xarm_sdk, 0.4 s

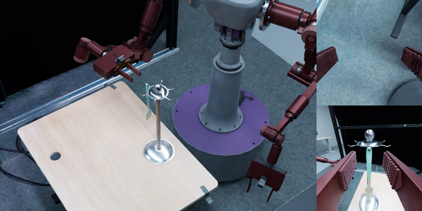R 575 -197 391, 21 98 -5, 98 -21 0, 37. L 459 394 -183, 48 -1 -88, -2 -100 0, 92. Base. Camera 1686 567 1654, -59 -34 -73, -50 86 0
right.set_servo_cartesian([574.6, -196.9, 391.4, -177.6, -87.3, 75.3])
right.set_gripper_position(344)
left.set_servo_cartesian([459.4, 394.2, -183.5, 179.9, -28.5, -0.9])
left.set_gripper_position(850)
base.move(0.0, 0.0, 0.0)

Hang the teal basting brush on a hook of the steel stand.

finish()
